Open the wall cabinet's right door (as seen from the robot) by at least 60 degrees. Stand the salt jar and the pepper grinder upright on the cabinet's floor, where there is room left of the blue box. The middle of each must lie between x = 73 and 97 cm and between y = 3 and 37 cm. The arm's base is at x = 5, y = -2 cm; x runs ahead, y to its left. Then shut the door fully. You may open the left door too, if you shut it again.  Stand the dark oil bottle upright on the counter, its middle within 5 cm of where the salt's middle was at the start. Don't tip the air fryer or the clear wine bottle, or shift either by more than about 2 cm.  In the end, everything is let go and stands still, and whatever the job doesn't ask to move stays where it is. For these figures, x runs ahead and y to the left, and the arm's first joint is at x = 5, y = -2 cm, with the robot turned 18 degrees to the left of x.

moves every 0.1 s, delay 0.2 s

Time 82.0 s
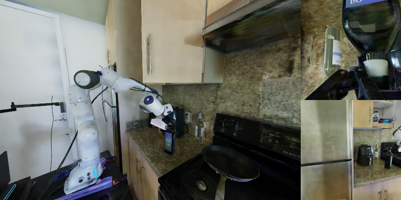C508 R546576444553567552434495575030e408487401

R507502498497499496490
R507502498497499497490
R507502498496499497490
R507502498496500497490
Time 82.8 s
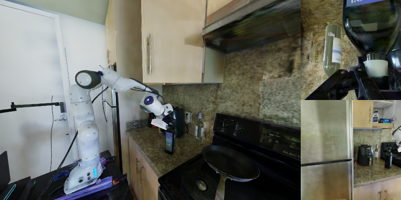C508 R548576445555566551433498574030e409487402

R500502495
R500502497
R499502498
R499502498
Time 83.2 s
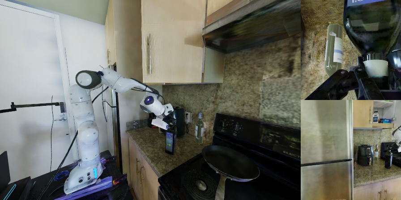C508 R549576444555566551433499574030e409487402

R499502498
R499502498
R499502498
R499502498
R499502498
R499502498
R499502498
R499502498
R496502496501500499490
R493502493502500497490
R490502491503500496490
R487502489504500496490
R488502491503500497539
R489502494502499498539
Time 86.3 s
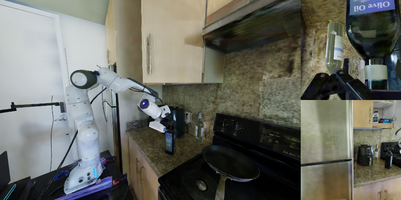C508 R543577440558562553433500574069e404486398

R442473442504499494500
R449453451508494489500
R456437462512489487500
R468425471515486485500
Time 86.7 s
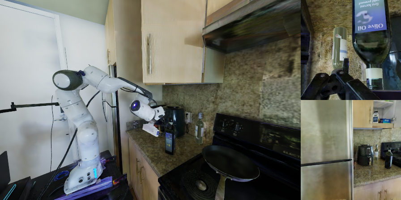C508 R532574426560559554434499575069e391487389

R477421475515485485500
R485422475514485485493
R492423473513485486493
R500425468512487488487
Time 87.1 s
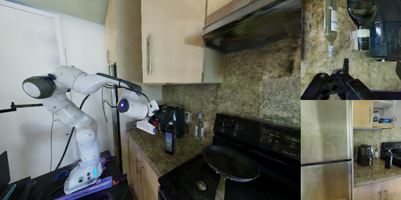C508 R523552418560540570425497566068e372493378

R505427465511488489493
R511430463510489491482
R515433462509490492488
R518435460507490494477
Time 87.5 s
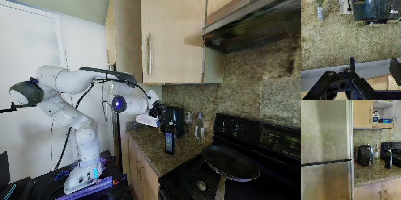C508 R520528410554519582417498555053e368497371

R521436460505490496486
R522435462502489500474
R522434466498489502483
R521435472493487504475
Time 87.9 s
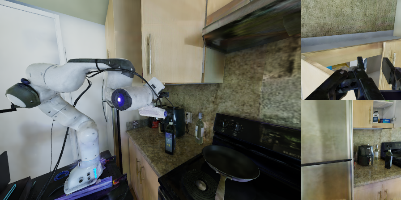C508 R521507398546502589411501546030e374498366

R520436478488486506483
R518448486486488506487
R516459493484491506500
R512477498486495506500
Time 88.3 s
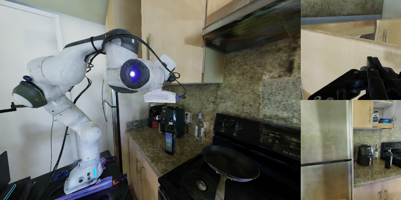C508 R524486389534500594406501534003e386497362

R509489500489498505500
R506498499491500505500
R505502498493501504500
R504503498494501504500
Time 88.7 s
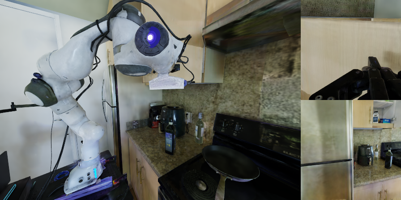C508 R526478388527507596404502527000e396496362

R504502498494501504500
R504501500495501503500
R503500501496501502500
R502500501
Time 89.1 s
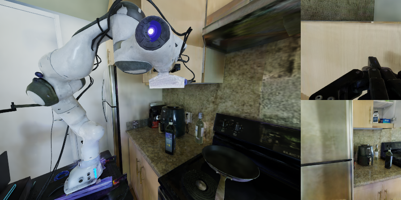C508 R526478388527511596404500527000e398496363

hold
hold
hold
hold
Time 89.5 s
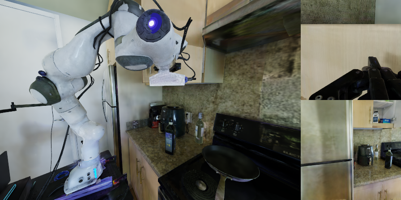C508 R527478388528515595404500528000e399495364

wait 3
R497500508
R495499516
R494500524
R493500528
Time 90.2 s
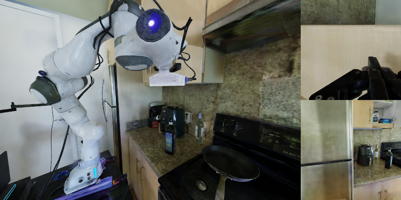C508 R527478388527515595404499528000e399495365

R495501529
R496501530502503499500
R496501535502505499500
R495501540503507499500
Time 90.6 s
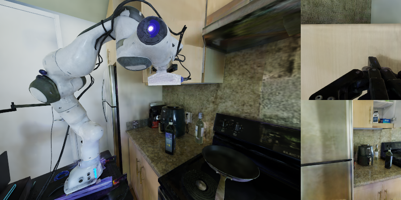C508 R524478396525516595403500526000e395494366

R495502545503508500500
R494502552503508500500
R495503551503507500500
R498503552503508500500
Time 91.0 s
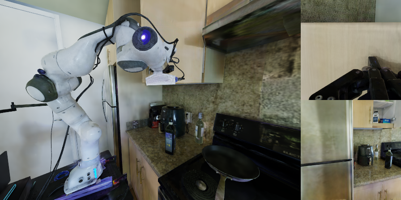C508 R524477407530516594405501531000e389493369

R501504551503508501500
R503505548503509501500
R507506548503509501500
R510507547502509501500
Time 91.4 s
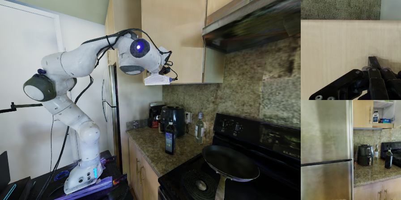C508 R524477422536516592407501536000e383493371

R512508545502509501500
R516508545502510501500
R520509544501510502500
R523510542501510502500
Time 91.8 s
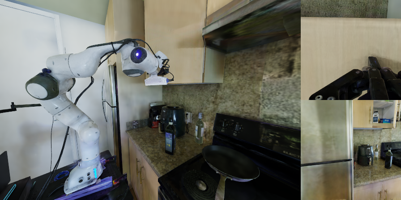C508 R526476436542514590409502542000e381493373

R528510542500510502500
R532510543500510502500
R534510541500510502500
R539509540500510502500
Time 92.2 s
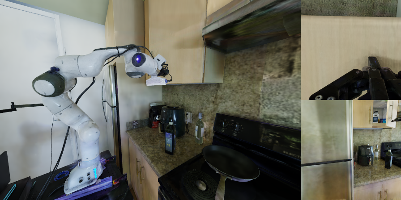C508 R530476448548513587413501549000e383491377

R543509538500510501500
R541508533500510501500
R540508528499509501500
R538508523499508500500
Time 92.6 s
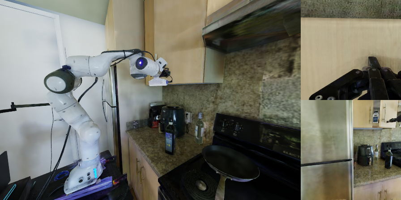C508 R537476459554513583416500554000e389489382

R535507517499508500500
R532507513499508500500
R528507510499507500500
R525507507500507500500
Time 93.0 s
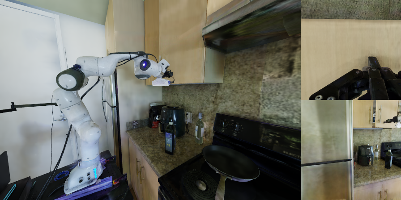C508 R544476466557514581418499557000e395487388

R523507506500506500500
R519508503500505500500
R518508503500505500500
R517508502500505500500
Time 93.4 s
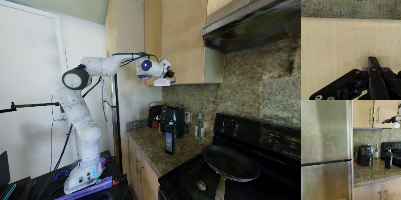C508 R548476469559514579420500560000e398487392

R517508501499505500500
R516509501499505500500
R516509501499505500500
R516509501500505500500
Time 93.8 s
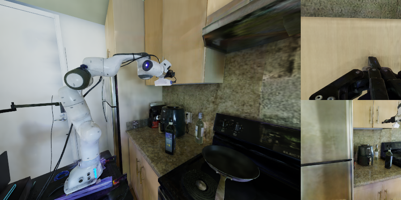C508 R550476470560514579420500560000e400486393

R515509501500504500500
R514509500500504500500
R513510499499504500500
R512510499499504500500
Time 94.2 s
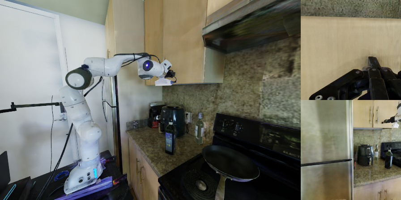C508 R551476470560513579421500561000e400486394

R512510498499504500500
R512510498499504500500
R511509499499504500500
R508507500
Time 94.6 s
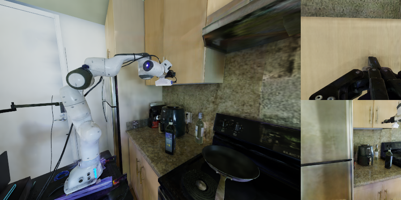C508 R552476470561514578421499562000e401486394

R505504500
R502502500
R502502500
R502502500
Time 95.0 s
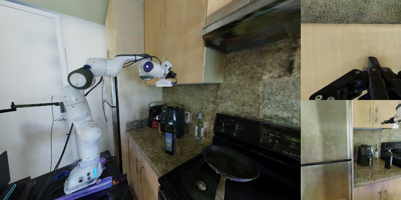C508 R554478470563514577423499563000e402486395

R502502500
R502502500
R502502500
R502502500
R502502500
R502502500
R502502500
R496502496500501500514
R489502492500501500514
R476502483500501500540
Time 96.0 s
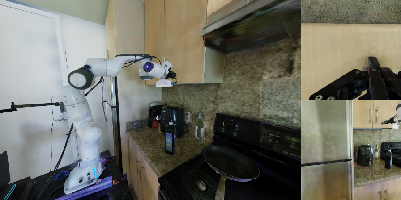C508 R554478470563514577423500563001e401486395

R465502474499501500534
R452503470499499500540
R442503468499498500540
R444504472500498501540
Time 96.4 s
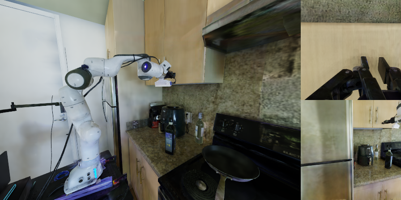C508 R552478468564513575424500565021e400486394

R450506477500498502540
R463508486500498502537
R474510492499498503528
R482510496499498503519
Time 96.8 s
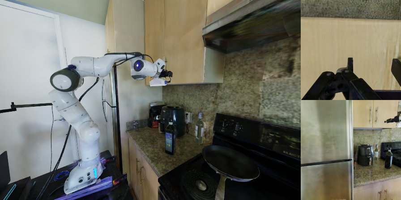C508 R540476460565512575424501565063e389488385

R486510498498499503510
R488508498499499503500
R488507498
R489504497
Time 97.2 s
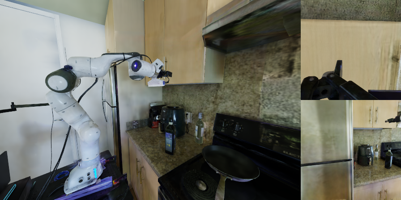C508 R538477459564512576423501564087e386489383

R491502497
R494501498
R497501499
hold
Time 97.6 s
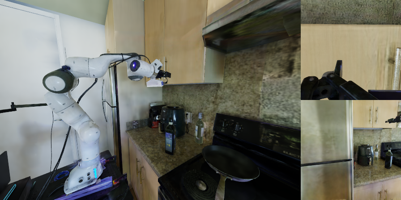C508 R535478459564514576423500564087e384489382

R502501501
R502500502
R502499502
R502499502
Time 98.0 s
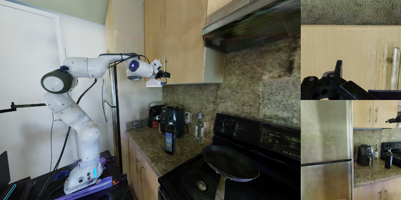C508 R534478458563514576423499564087e383490381

R502499501
R503499501
R503499501
R503499501
R502498500
R502498500
R502498499
R501498499
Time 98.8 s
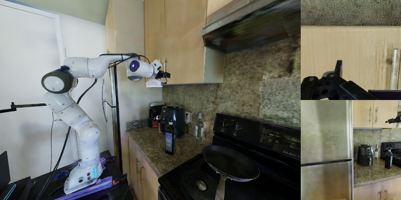C508 R535479459563514576423499564087e384489381

hold
hold
hold
hold
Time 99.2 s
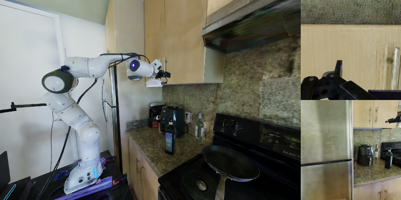C508 R535478459563514576423500564087e384489381

hold
hold
hold
hold
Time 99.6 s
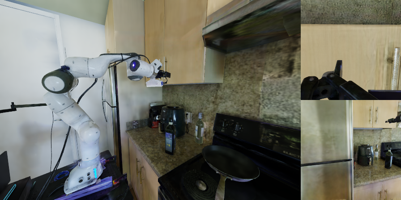C508 R535478459563514576423500564087e384489381

hold
hold
hold
hold
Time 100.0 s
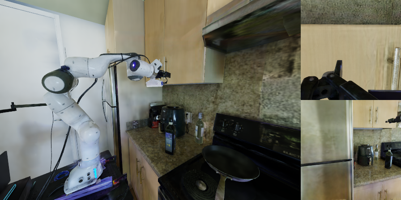C508 R535478459563514576423499564087e384489381

hold
hold
hold
